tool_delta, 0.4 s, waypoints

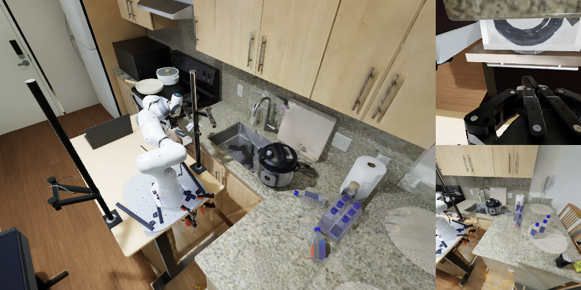R -398 1160 1551, -26 96 8, 59 22 -78, 1. Camera 1353, 0 66 75, 100 0 0

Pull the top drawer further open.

R530537511497513500499
